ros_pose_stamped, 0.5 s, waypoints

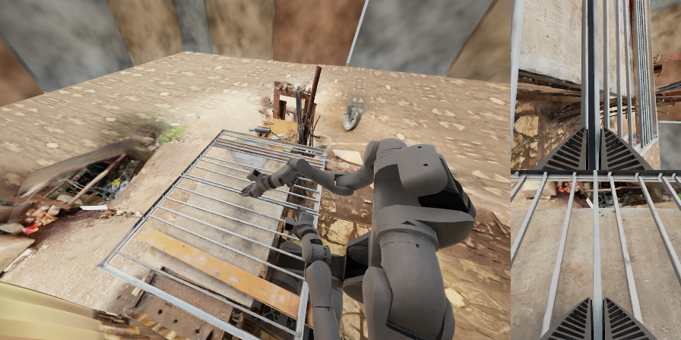R 552 -161 85, 71 4 -70, 7 -100 1, 11. L 228 -184 89, 30 -82 -49, 4 -51 86, 13. Camera 213 403 901, 30 -66 -69, -91 -41 0
right_pose: {position: {x: 0.5524, y: -0.1605, z: 0.0846}, orientation: {x: -0.923, y: -0.033, z: -0.384, w: 0.006}}
right_gripper: {position: 0.0109}
left_pose: {position: {x: 0.2285, y: -0.1844, z: 0.0885}, orientation: {x: 0.859, y: 0.091, z: 0.125, w: 0.489}}
left_gripper: {position: 0.0128}

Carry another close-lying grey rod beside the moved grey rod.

right_pose: {position: {x: 0.5459, y: -0.0663, z: 0.0847}, orientation: {x: -0.934, y: -0.024, z: -0.356, w: 0.008}}
right_gripper: {position: 0.0000}
left_pose: {position: {x: 0.2151, y: -0.0818, z: 0.1037}, orientation: {x: 0.851, y: 0.087, z: 0.141, w: 0.499}}
left_gripper: {position: 0.0439}
